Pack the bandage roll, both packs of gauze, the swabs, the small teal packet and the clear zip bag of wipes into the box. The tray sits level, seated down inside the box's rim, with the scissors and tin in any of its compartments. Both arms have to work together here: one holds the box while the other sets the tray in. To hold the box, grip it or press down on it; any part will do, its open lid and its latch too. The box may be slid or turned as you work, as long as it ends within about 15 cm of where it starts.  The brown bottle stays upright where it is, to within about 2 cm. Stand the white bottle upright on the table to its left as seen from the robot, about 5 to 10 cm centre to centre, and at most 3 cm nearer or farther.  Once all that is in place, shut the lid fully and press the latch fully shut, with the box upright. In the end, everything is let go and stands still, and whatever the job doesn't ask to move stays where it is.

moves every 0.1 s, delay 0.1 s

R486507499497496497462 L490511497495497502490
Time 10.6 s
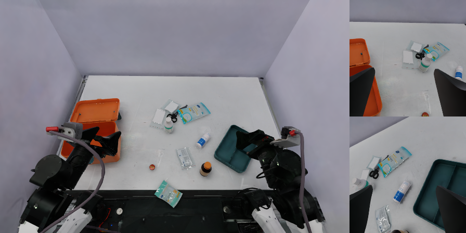C556 R573641329498513599590544496086 L449636323526500596595484474086

R473514498493492494462 L480523494491494505490
R468518498492490492473 L475528492488493506493
R472523500490494491500 L474531488487493507500
R477522501490498490500 L477532486486495508500
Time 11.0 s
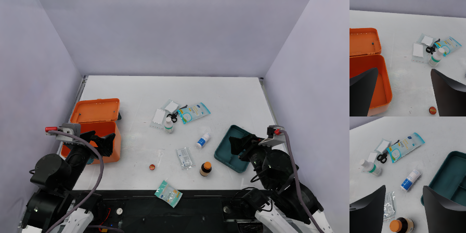C556 R562644328482519597592539509048 L442642323517509598598485484077

R473522500490497490500 L477534484485496508500
R469522500490495490500 L476534483485496509500
R470519500491495491500 L478533483486497509500
R469514500492494492500 L482533483486499509500
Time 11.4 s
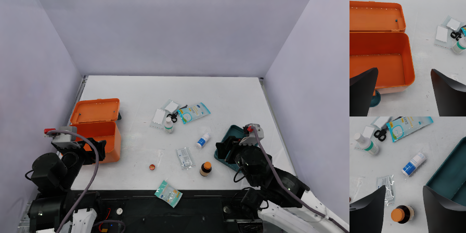C556 R550654327475534591595528516048 L432653320502526596600490500077

R466511500493493493500 L482534484486500509500
R463507501493492494500 L480536486485499509500
R460505501493491495500 L479539487483499508500
R457503501494490496500 L480541488482499508500
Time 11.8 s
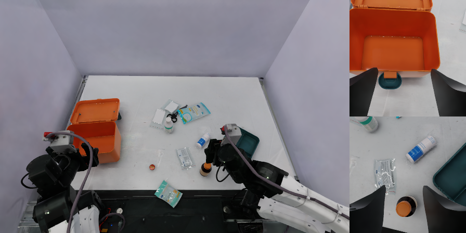C556 R539663327472548583596516523048 L423662316491540591599498511077

R466497501497492500500 L487530491487501506500
R464497501496492501500 L494517494493502505500
R461498501495491500500 L500506497498503503500
R452500501494488498500 L502501499500503502500
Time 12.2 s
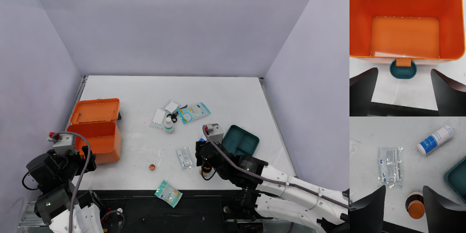C556 R530670326470558575595511530048 L418670313487551585599504513077

R448505500493486497500 L502501499
R449509498492485496500 L502501499
R450506498492485496500 L502500500
R447503499493485497500 L502500500
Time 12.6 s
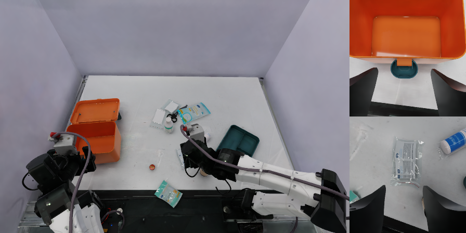C556 R517677325467570564591506540048 L418670313487551585599506512077

R447506499492485496500 L502499500
R449509498492484495500
R450510497491484494500
R452511496491484493500
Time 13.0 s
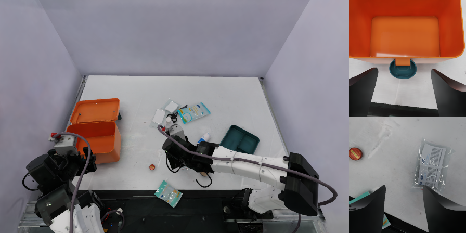C556 R502682325464578552586505552048 L419670313488551585599506510077

R455511494491484492500
R470506494493487494500
R475506494494489494500
R479504494494490495500
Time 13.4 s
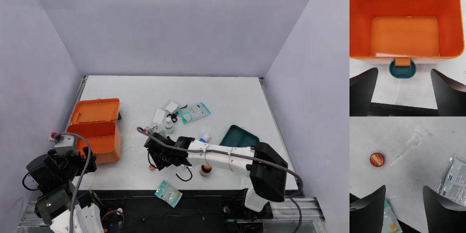C556 R488689324464585538578504563048 L419670313489551585599506510077

R475504496494490495500
R479504495495491495500
R484503495496492495500
R487501495497493496500
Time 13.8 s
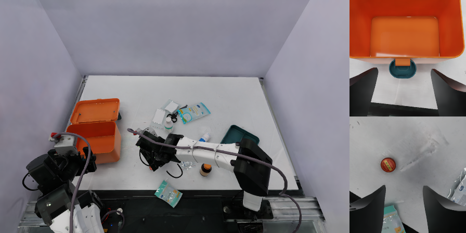C556 R482692323465588532574505567048 L419670313488551585599506510077

R488499496497494497500
R489499497498494497500
R489499497498495497500
R489499497498495497500
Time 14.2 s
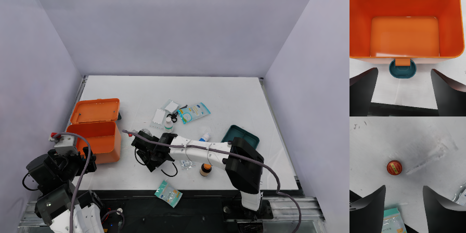C556 R479693322467590528571505570048 L419670313488551585599506510077

R489500497498495497500
R492499497498496498500
R495497498499497498500
R497496498
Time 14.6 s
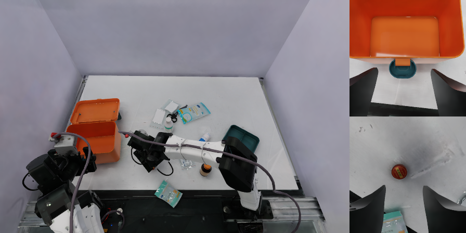C556 R476695322468591525569505572048 L419670313488551585599506510077

R496494498
R496494499
R496495499
R497496499
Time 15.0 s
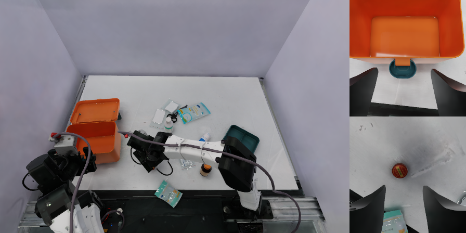C556 R476694322468592524569505572048 L419670313488551585599506510077

R499498499
hold
hold
hold
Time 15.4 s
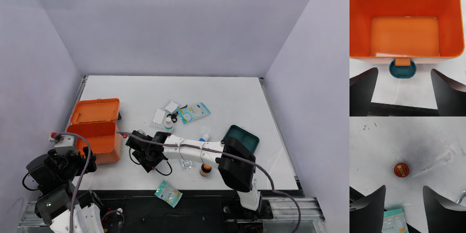C556 R476694321468592524568504573048 L419670313488551585599506510077

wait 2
R496509502 L498510503
R492519504 L496521506
R490524504 L495529508
R490522504 L495526509
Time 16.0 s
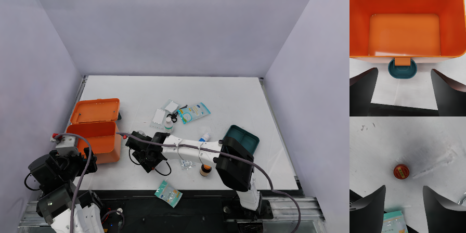C556 R475697322470592523568504573048 L419674313489553584599504510077

R491514504501500503500 L495514509503500503500
R493508503502500504500 L495509509504500503500
R495507502501500503500 L496507507504500503500
R498508501 L497508506503500502500
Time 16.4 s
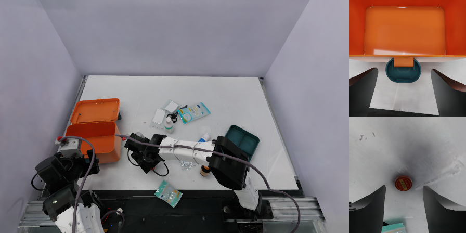C556 R473700322469592524568504573048 L418681314489553584599504511077

R501510500 L497508504503500502500
R502511499 L497505504503500502500
R502513499 L498502504503500502500
R503515499 L499499504502501502500
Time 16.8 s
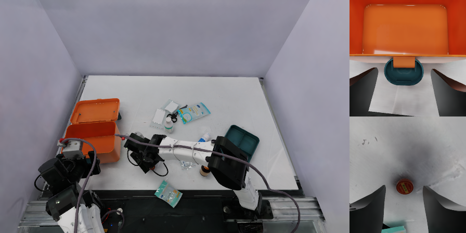C556 R472701323468591524568505573048 L418685314489553584599504511077

R504514498 L499497504
R505515498 L499498504
R504514498 L498498503
R504512498 L498499503
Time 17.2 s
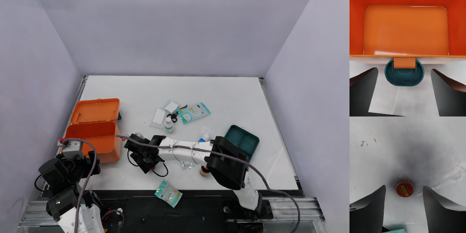C556 R472702323468591524568505573048 L417684315488552585599505511077

R504511498 L499500502
R504510498
R504510498
R504510498
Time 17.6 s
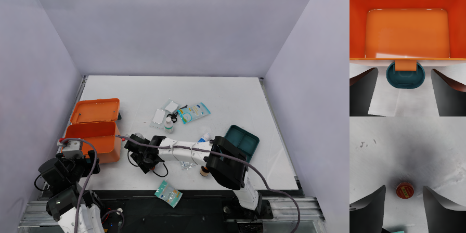C556 R472703323467591524568505573048 L417684316488551585599506510077

R504508498
R502505499500500500460 L500501499500500500460
R501502500500500500460 L500501500500500500460
R501503499500500500464 L501500500500500500460
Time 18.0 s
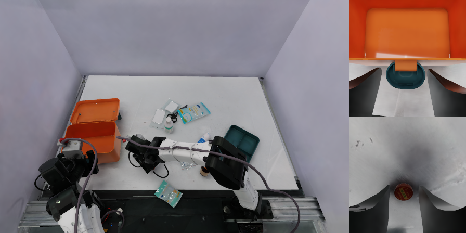C556 R473704323468591525568504574031 L417684316488551585599506510057

R501503498499500500475 L500500500500499500460
R501503498499501500475 L500500499500499500460
R501502498499501500475 L500500499500499500460
R501503498
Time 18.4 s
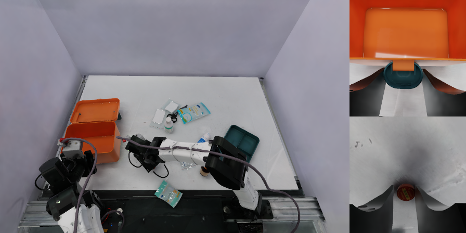C556 R473704323468591525568503574025 L417684316488551585599505511049

R501503497
R501503498
R501503497
R501503497
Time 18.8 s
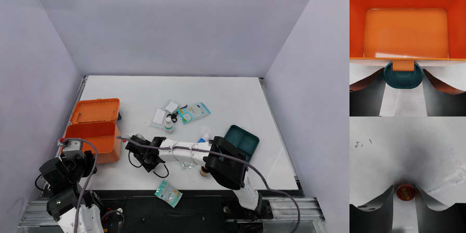C556 R473704323468591525567504574026 L417684316488551585599505511049

R501503497
R501503497
R501503497
R505488498
R509474499
R509473499
R523469503499499500490
R531464507
R542461512501499503490
R535465513
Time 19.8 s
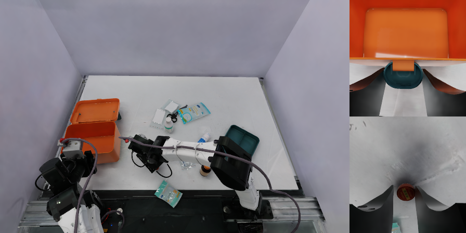C556 R478702322469592522566504575026 L417684316488551585599506511049

R535469514501499502490
R536474511
R545476510
R537477510501498501490
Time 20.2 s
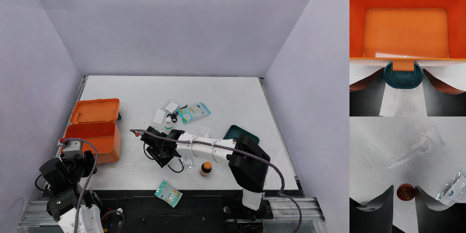C556 R489696326468592522566504575026 L417684316488551585599506511049

R536475511
R536477510501497502490
R545479510500497501490
R534481509
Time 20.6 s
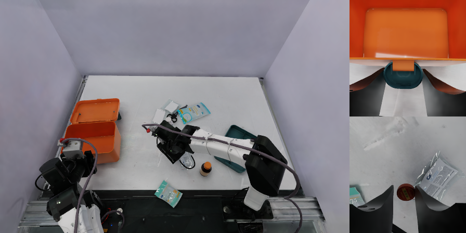C556 R501692329468592522565505576026 L417684316488551585599506511049

R535483509
R537486507501496501490
R546488507500496500490
R550487511501497501490
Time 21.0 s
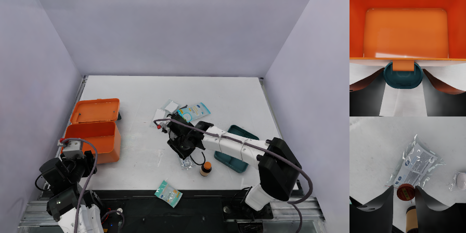C556 R510690332467592522564504577026 L417684316488551585599506511049

R548486511501496501490
R547490509500495501490
R547492507500495501490 L507501500500501500490
R547494506500495501490 L515502500501502500490
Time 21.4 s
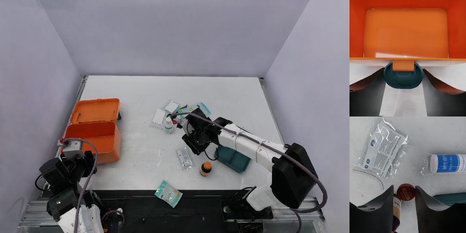C556 R525689337467592523564504577026 L417684316488551585599506511049

R546494505500495501490 L521503501
R546493506500494501490 L523503502502503500490
R545493506500494501490 L520504503503501500490
R545494505499493501490 L516504503504498500490
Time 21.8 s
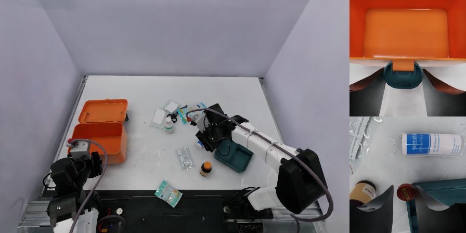C556 R540689341467592523563504577026 L425684315493550586600506505049

R545494504499493501490 L514503503504496500490
R544495503499493502490 L514503504504496500490
R544495503499493502490 L513502505504495499490
R543495503499493502490 L512502505505494499490
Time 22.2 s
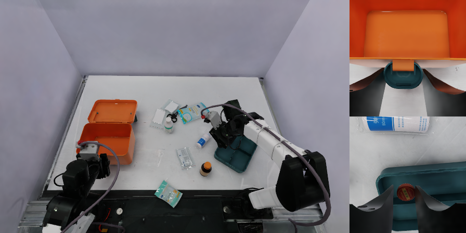C556 R555690345467592522562503578026 L432685315497548588600507499049

R542495504499493502490 L513502506506493499490
R541495506499493502490 L515502507506494499490
R540493509500493502490 L516502507507494499490
R540490512501493503490 L516502508507494498490
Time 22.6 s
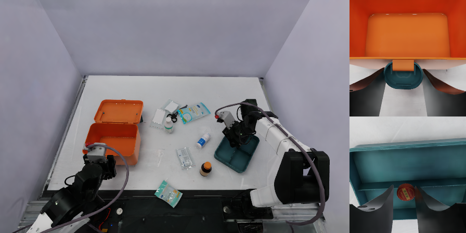C556 R571692347467593519560505580026 L439685315498544590600508498049

R540490512502493503490 L517502507508495498490
R538493510501493503490 L519503507508496497490
R536496509501494503490 L520503506508497497490
R523503506501494503490 L515503505506497496490
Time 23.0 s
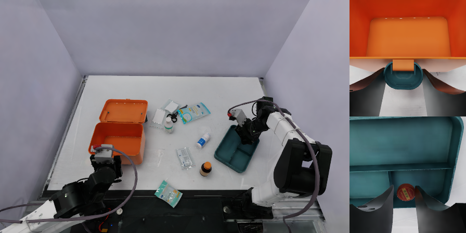C556 R583692350467592519558504581026 L444685316497539592600510499049

R513509504501495503490 L509503504504497496490
R503512503501496503490 L504504504502497496490
R499515502502498504490 L503504503502497496490
R499516499501500504490 L503504503502497496490
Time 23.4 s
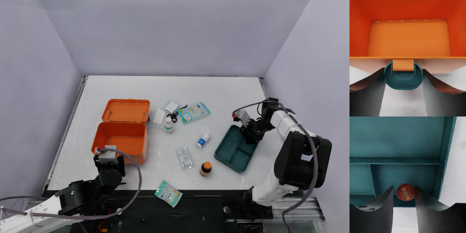C556 R588696351466592518554504584026 L446685316497537593599510499049

R499514499501500504490 L503504503502498496490
R500510501501501503490 L502504502501498496490
R499509502501501503490 L502504501500499497490
R499505500501501503490 L503504500
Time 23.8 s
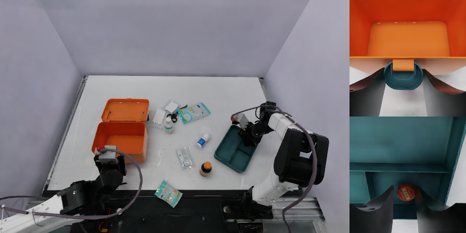C556 R588702351466592517554504584026 L447685317496534594600509501049

R499502499500501503490 L503504499
R499499499500501503514 L503504499
R499497499500501503509 L502504499
R498497498500501504508 L502504499
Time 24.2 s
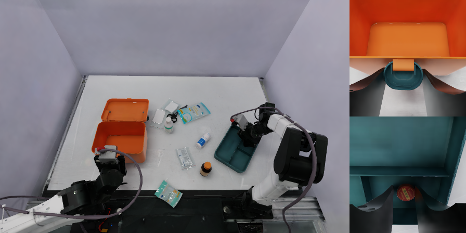C556 R588703352466592518554503584031 L447685318495534594600509502049

R498497497499501504500 L502503498
R498497497499501503500 L502503498
R499498497 L502503498
R498498497 L502503498
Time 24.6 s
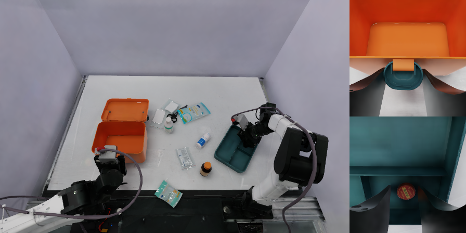C556 R588703352464592519554504584034 L447685318495533594600508502049

R499485498 L502503499
R500472499 L501503499
R501459502 L501503499
R502450505 L501503499
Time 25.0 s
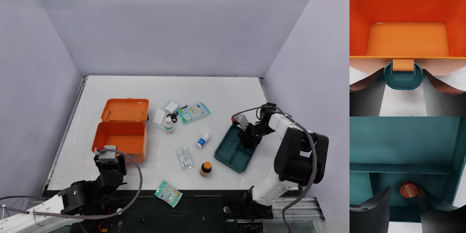C556 R588700350463591516554508584034 L447685318495534594600508502049

R498449506503499500500 L501503499
R493453505 L501503499
R481468511502497503500 L501503499
R470481518502495504500 L501503499
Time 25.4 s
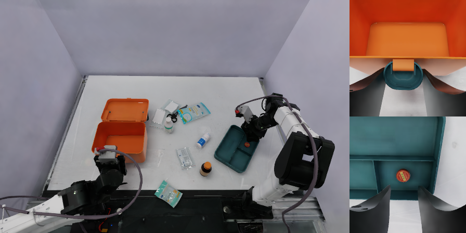C556 R588688353463591518554506584034 L447685318495534594600508502049

R461491524503494505500 L501503499
R457496529503494506500 L501503499
R459499533503496506500 L501503499
R461498537504497506500 L501503499
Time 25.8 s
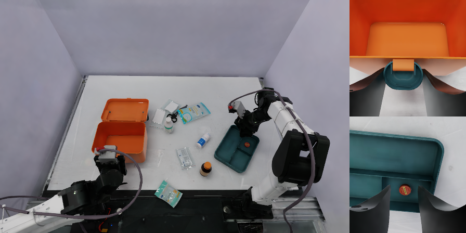C556 R576686358456589514546508589034 L447685318495534594600508502049

R460496540506497506512 L501503499
R459496541507497506512 L501503499
R459496540507496507509 L501503499
R458496540506496507500 L501503499
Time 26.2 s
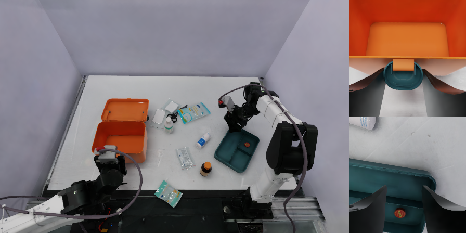C556 R567687365451586513541509591045 L447685318495534594600507502049

R458496541506496507500 L501503499
R457496540506496507500 L501503499
R456496539507496507500 L501503499
R456496539507496507500 L501503499
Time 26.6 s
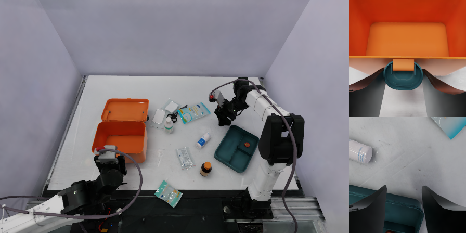C556 R554688376445582512534509594046 L447685318495534594600507502049

R456496539507496508500 L501503499
R455495539506495508500 L501502499
R456495537506495508500 L501503499
R459495533505496507500 L501503499
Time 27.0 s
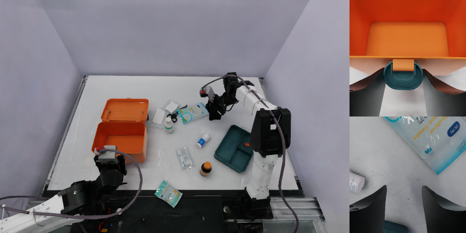C556 R545689384440579512528508596046 L447685318495534594600507502049

R465495526505497506500 L501503499
R470494522504498505500 L501502499
R474494519504498505500 L501502499
R476493519504498505500 L501502499
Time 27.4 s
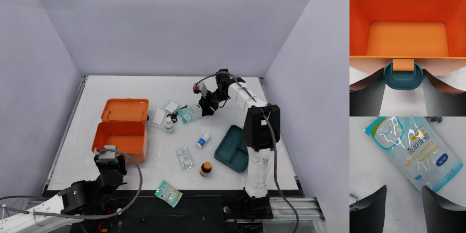C556 R537689390436576511524507597046 L447685318495534594600507502049

R478494515503499504500 L501502499
R479495513503499503500 L501502499
R480495511502499503500 L501503499
R482494509502499503500 L501502499
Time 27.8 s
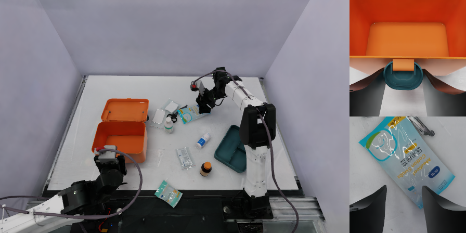C556 R533689393434574511522505597046 L447685318495534594600507502049

R483494509502499503500 L501502499
R484495508502499503500 L501503499
R484495508 L501502499
R485495506 L501503499
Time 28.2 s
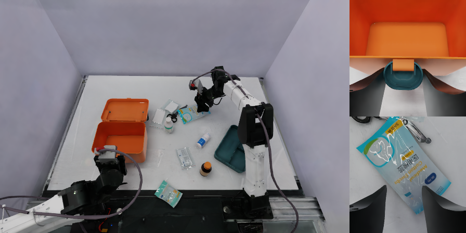C556 R531689395433573511521505598046 L447685318495534594600507502049

R487495505 L501503499
R488494504 L501503499
R489494504 L501502499
R489495503 L501502499
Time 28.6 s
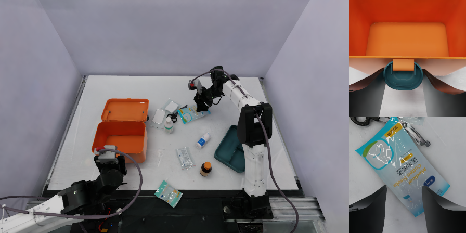C556 R531689396432573511521505598046 L447685318495534594600507502049

R489495503 L501502499
R490495503 L501502499
R493496503 L501502499
R497498503 L501503499
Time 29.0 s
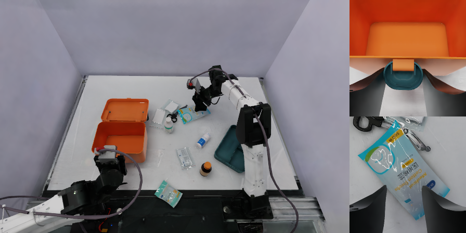C556 R528688396432572511520505598046 L447685318495534594600507502049

R500500502 L501503499
R501501503 L501502499
R501500503 L501502499
R501500502 L501503499
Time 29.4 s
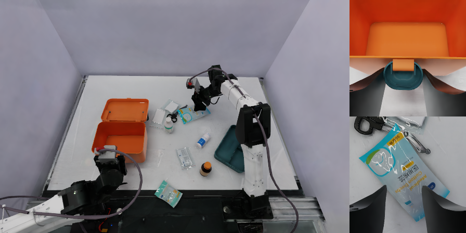C556 R527688396431572511521505598046 L447685318495534594600507502049

L501503499
L501502499
L501503499
L501503499
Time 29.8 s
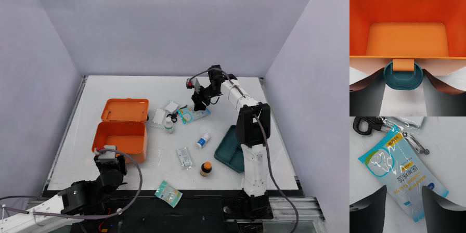C556 R527688396431572511521504598046 L447685318495534594600507503049

L501502499
R497510502 L501502499
R494519504 L501502499
R493525505 L501503499
R492530502 L501502499
R494527498 L501502499
